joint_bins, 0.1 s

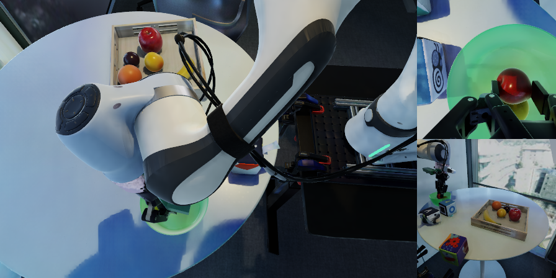R joints 3 30 23 -101 -3 117 36, 544 264 81, -25 6 -97, 17 99 1, 44. Camera 465 406 676, 2 -45 -89, -100 -7 1

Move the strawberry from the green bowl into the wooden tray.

127 127 127 129 128 126 127 54
